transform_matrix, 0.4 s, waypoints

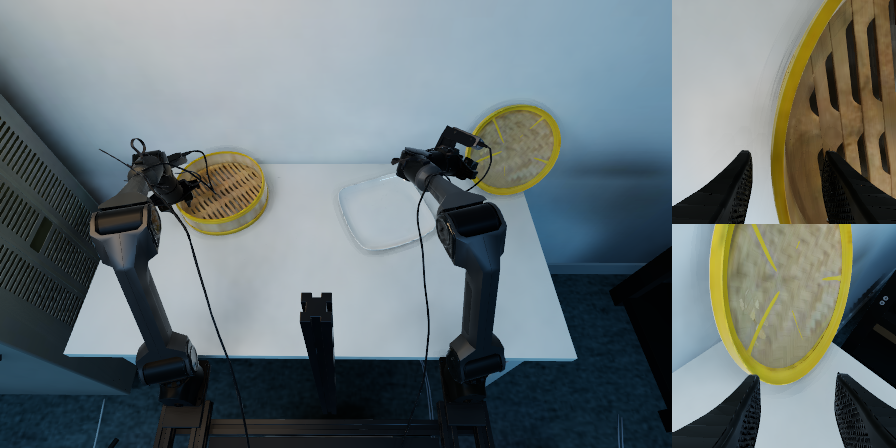R 488 -367 173, 44 -76 -47, -77 -59 23, 41. L 449 403 62, 20 10 -97, 48 -88 0, 38. Camera -194 -36 920, 55 1 -83, -1 -100 -1
right matrix: 0.459 -0.772 0.441 0.488 -0.262 -0.592 -0.762 -0.367 0.849 0.234 -0.474 0.173; gripper: 0.041
left matrix: 0.857 0.476 0.199 0.449 0.465 -0.879 0.103 0.403 0.224 0.004 -0.974 0.062; gripper: 0.038

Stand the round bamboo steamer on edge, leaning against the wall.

right matrix: 0.459 -0.772 0.441 0.488 -0.262 -0.591 -0.763 -0.367 0.849 0.234 -0.474 0.173; gripper: 0.042
left matrix: 0.847 0.494 0.197 0.452 0.480 -0.870 0.116 0.409 0.228 -0.004 -0.974 0.047; gripper: 0.039
